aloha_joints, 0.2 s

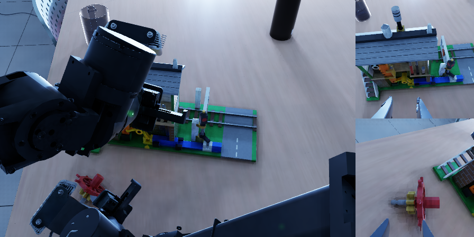R joints 72 118 68 19 38 -10, 260 161 71, 77 45 -44, 63 -63 45, 28. L joints -47 82 72 -27 -31 -11, 342 75 244, 82 -14 -55, -25 -96 -13, 23. Camera -55 22 601, 70 -2 -72, -3 -100 0
[-0.825, 1.424, 1.256, -0.479, -0.546, -0.201, 0.26, 1.250, 2.060, 1.187, 0.324, 0.661, -0.182, 0.33]

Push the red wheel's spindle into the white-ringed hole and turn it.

[-0.825, 1.424, 1.256, -0.479, -0.546, -0.201, 0.26, 1.258, 2.089, 1.279, 0.179, 0.724, -0.173, 0.33]
